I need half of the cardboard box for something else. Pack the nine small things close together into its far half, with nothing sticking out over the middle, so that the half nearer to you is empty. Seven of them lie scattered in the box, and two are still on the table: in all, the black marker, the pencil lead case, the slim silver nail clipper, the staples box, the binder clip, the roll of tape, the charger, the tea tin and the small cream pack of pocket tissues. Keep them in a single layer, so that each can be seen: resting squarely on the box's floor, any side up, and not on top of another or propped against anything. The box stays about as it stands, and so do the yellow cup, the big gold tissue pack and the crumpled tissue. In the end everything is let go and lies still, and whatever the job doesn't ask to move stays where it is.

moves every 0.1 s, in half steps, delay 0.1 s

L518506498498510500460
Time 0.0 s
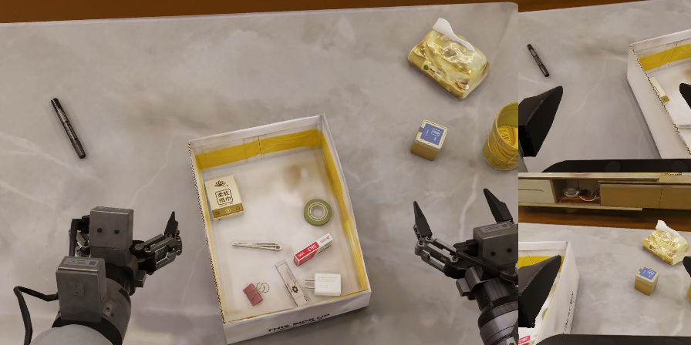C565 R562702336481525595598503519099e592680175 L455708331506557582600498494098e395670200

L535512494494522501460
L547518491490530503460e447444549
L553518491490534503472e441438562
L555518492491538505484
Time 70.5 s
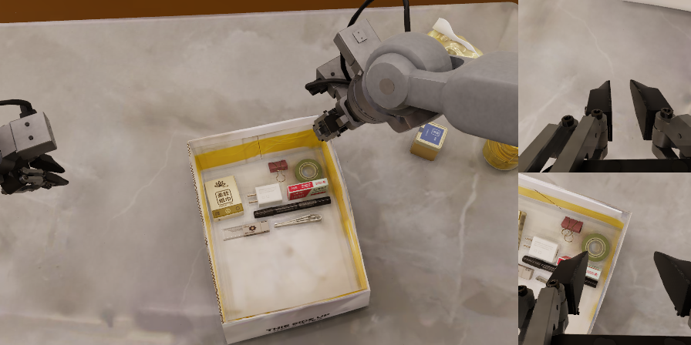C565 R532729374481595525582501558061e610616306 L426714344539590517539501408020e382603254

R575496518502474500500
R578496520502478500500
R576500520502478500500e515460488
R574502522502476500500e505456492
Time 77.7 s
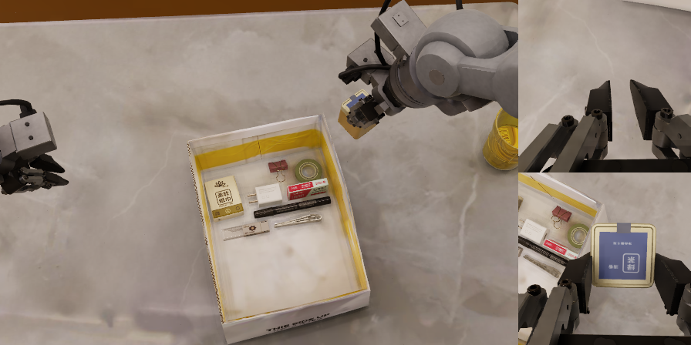C565 R529719371479594528582501558047e608599305 L426714344539590517539501408020e382603254

R449500487500512498490
R457508489500514498490
R441514488500522500490
R422518478500522502490e433510525
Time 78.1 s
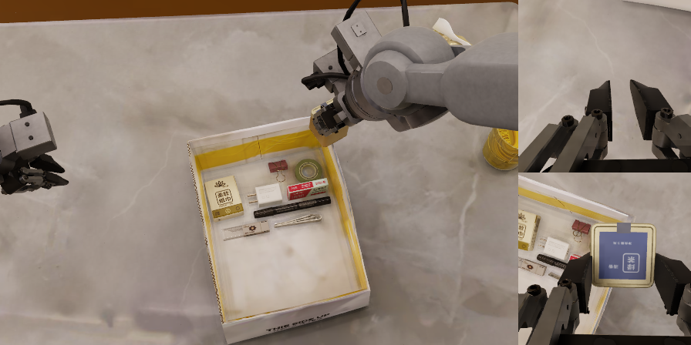C565 R518720369484594530589500546047e597598309 L426714344539590517539501408020e382603254

R447514484500514502490e452504517
R457522489500512500490
R452534493500518498490
R431542483498520500490
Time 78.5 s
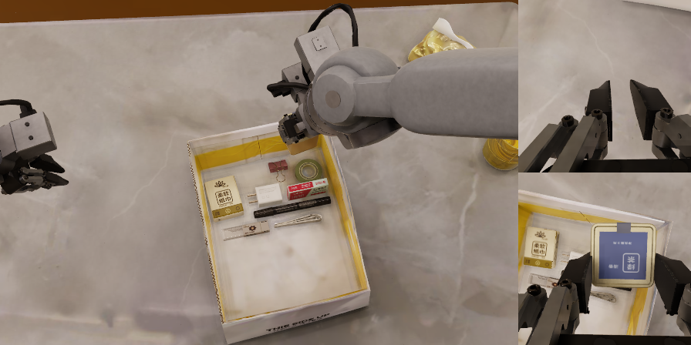C565 R508725367488594532593500535047e588603313 L426714344539590517539501408020e382603254

R451528489500514502490e479562512
R464536496500510500490e493578509
R464554496498514502490
R452564493498514502490
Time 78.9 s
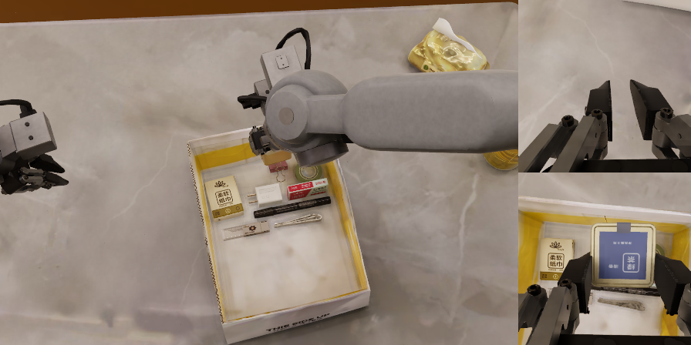C565 R500733366491594533596500527047e582615315 L426714344539590517539501408020e382603254

R470544495500510500490e478566502
R482548502500506500490e492574497
R486560503498506502490
R488564501
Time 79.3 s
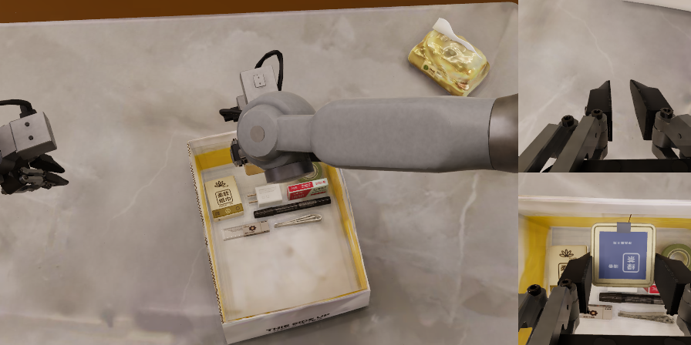C565 R496743366492594533597500523047e577627315 L426714344539590517539501408020e382603254

R488550503
R496532504500504500490e499546492
R500528502e507548491
R498528496
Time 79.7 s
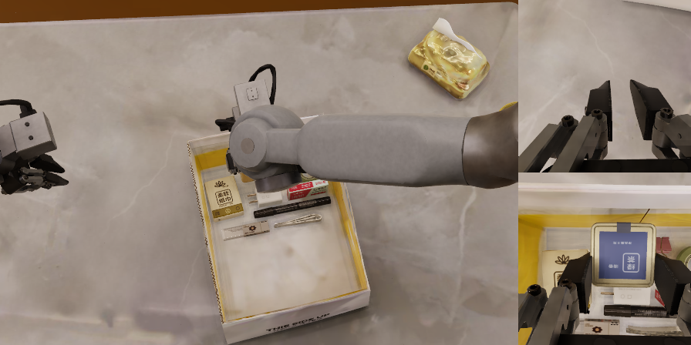C565 R495749367492594534598500522047e575634314 L426714344539590517539501408020e382603254

R500526498
R498522500
R498520498e503530492
R500520498e505534490
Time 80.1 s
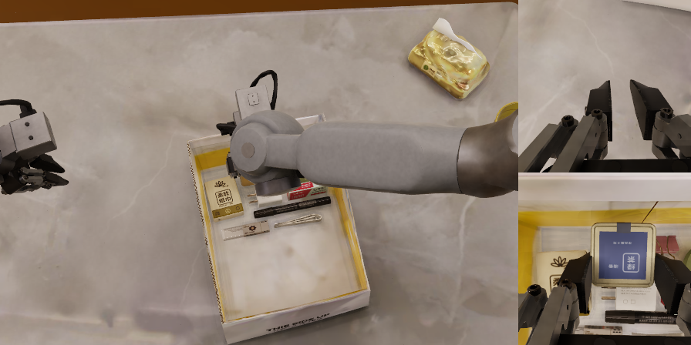C565 R495753367492594534598500522047e575638313 L426714344539590517539501408020e382603254

R499520494
R500518498
R500512500
R498508498500500500514
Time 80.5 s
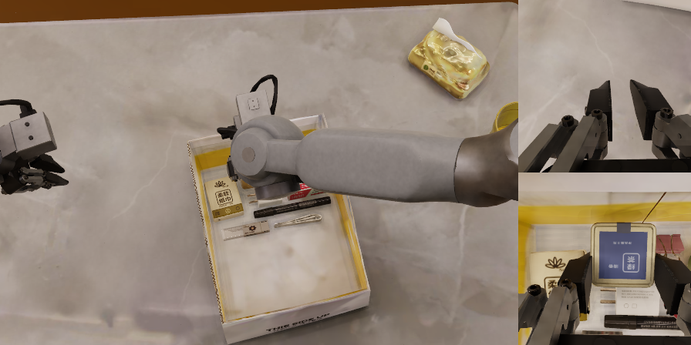C565 R495756367492594534598500521047e575642312 L426714344539590517539501408020e382603254

R500506498500500500507e504512496
R498506496500500500505e504512496
R500504496
hold
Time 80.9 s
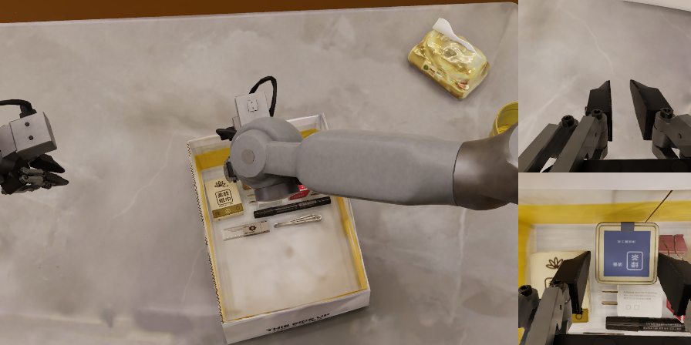C565 R494756367492594534598500522054e576643312 L426714344539590517539501408020e382603254

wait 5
R502472498
R504442498
R522412500
R543400496e579466496
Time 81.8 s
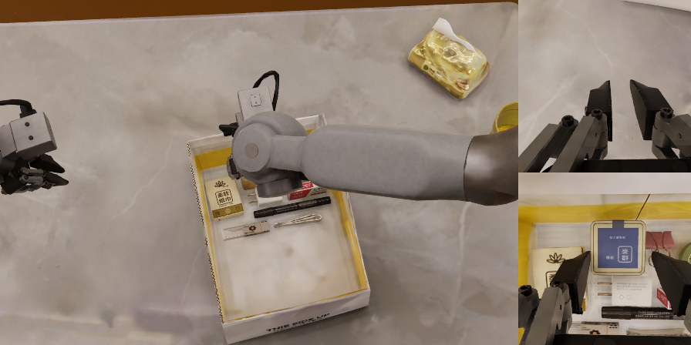C565 R499745366493594534598500521054e584638311 L426714344539590517539501408020e382603254

R571414491502498502500e600472484
R578428484504498504500
R576448484
R564458486
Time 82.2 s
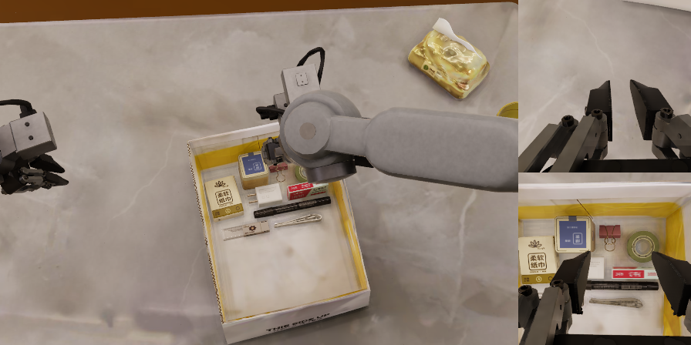C565 R514733364492593535598501520054e599633309 L426714344539590517539501408020e382603254

R560466488502498500500
R539478494
R539482492
R551480489502496500500
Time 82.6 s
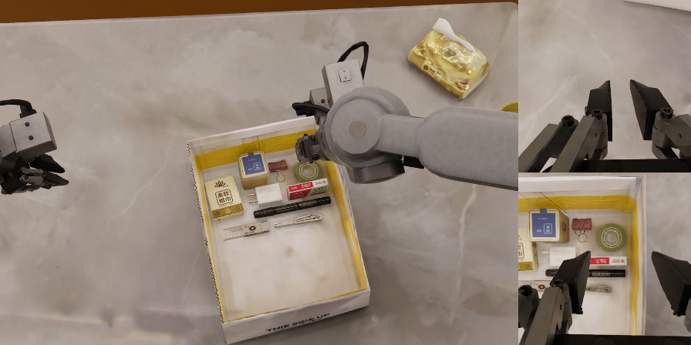C565 R525728362492593535598501521054e612628304 L426714344539590517539501408020e382603254

R571476493
R541484492
R539486492502500500500
R553484489
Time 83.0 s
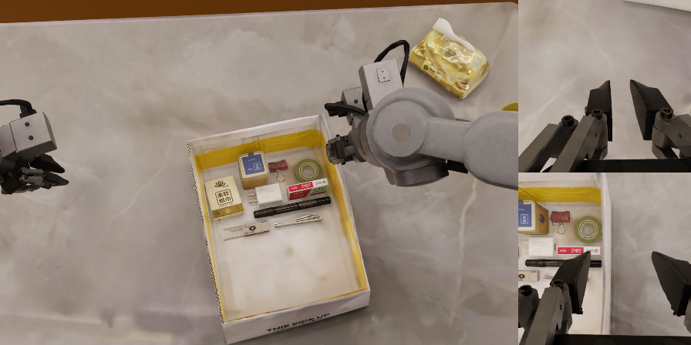C565 R534725361491593536598501521054e620626299 L426714344539590517539501408020e382603254

R573482490504500500500
R543486494
R539488490
R551484489
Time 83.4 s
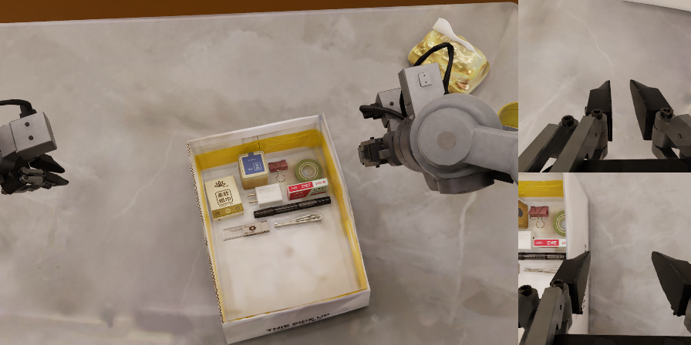C565 R547723359491592538598501521054e630623290 L426714344539590517539501408020e382603254

R575482492
R543486494
R541486494504500500500
R553484491
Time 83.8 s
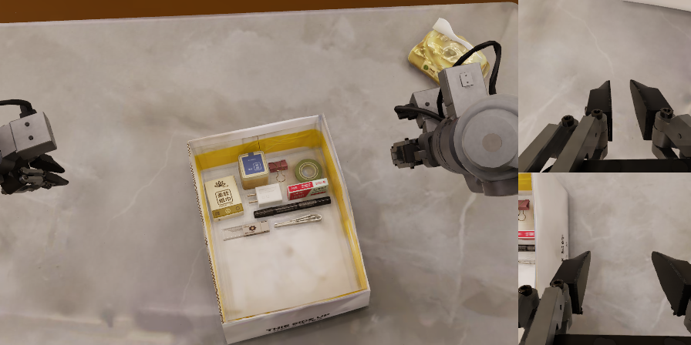C565 R558720358491592539598500521054e637620282 L426714344539590517539501408020e382603254

R574484488e544474442
R543488494e523474468
R543486494502498500500
R549486491
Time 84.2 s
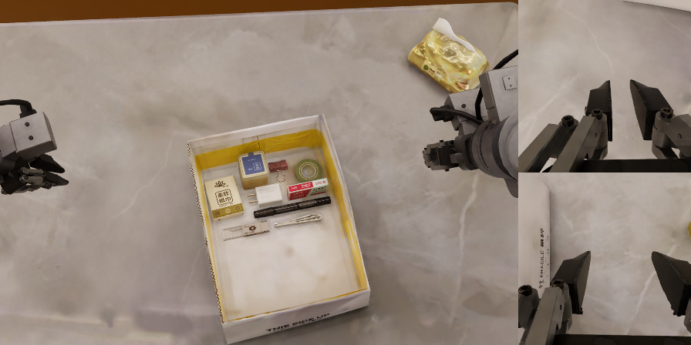C565 R569717356491591540598500522054e643617274 L426714344539590517539501408020e382603254

R557486492
R541488494
R524492498502500500500
R520494498
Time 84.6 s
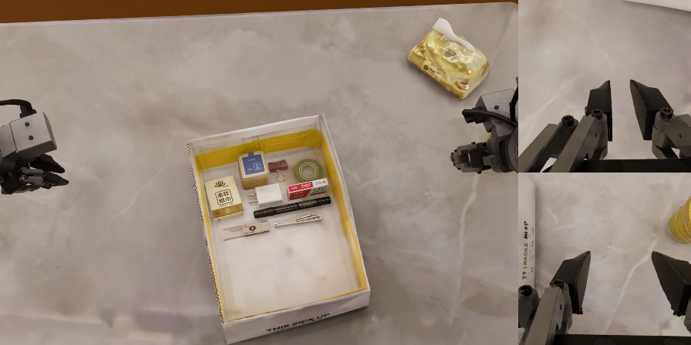C565 R577716355491591540598500521054e647616268 L426714344539590517539501408020e382603254

R517494496e508480485
R520492498e508476485
R518492500
R516494498
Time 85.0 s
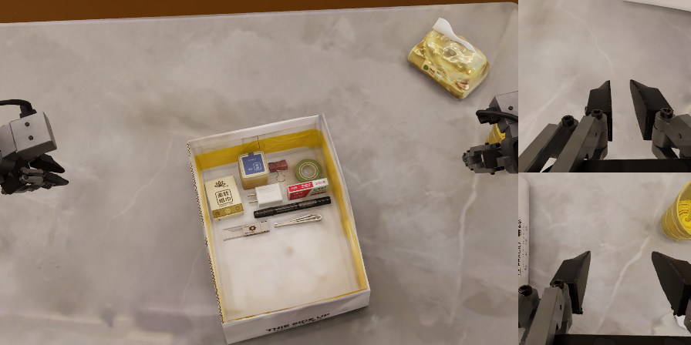C565 R581715355491591541598500521054e648614265 L426714344539590517539501408020e382603254

R514496497
R512496499502498502500
R512496499e503484490
R510498499e500482496
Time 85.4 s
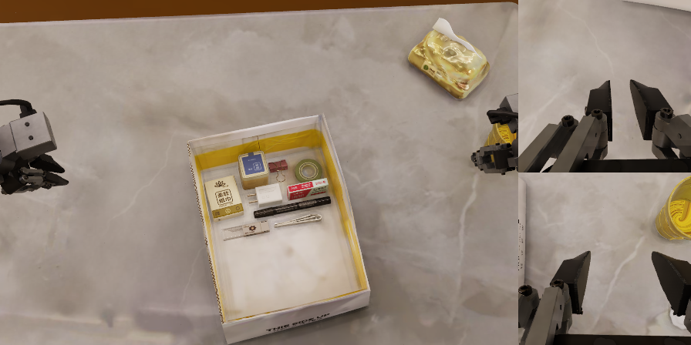C565 R583715354490591541598501522054e649613262 L426714344539590517539501408020e382603254

R504496500
R498498502
R496498502
R496498502
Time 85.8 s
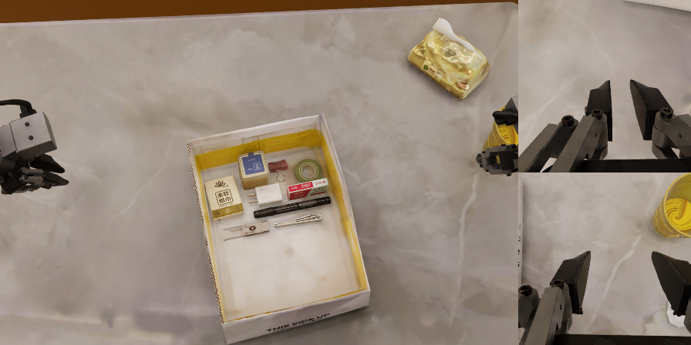C565 R584714354490591541598501522054e649612262 L426714344539590517539501408020e382603254

hold
hold
hold
hold
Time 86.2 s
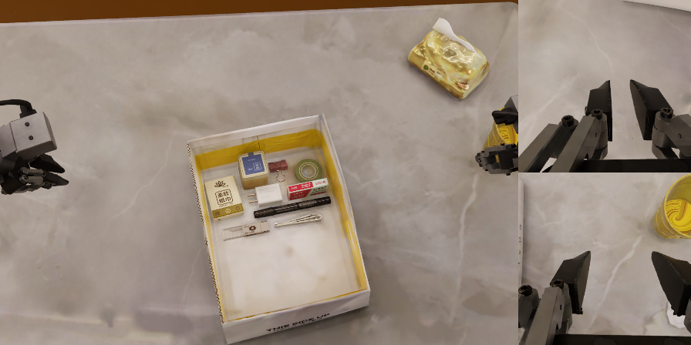C565 R584714354490591541598501522054e649611262 L426714344539590517539501408020e382603254

hold
hold
hold
hold
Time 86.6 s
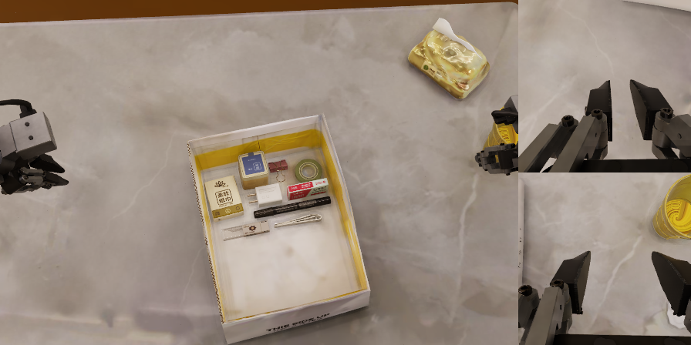C565 R584714354490591541598501522054e649611262 L426714344539590517539501408020e382603254

hold
hold
hold
hold
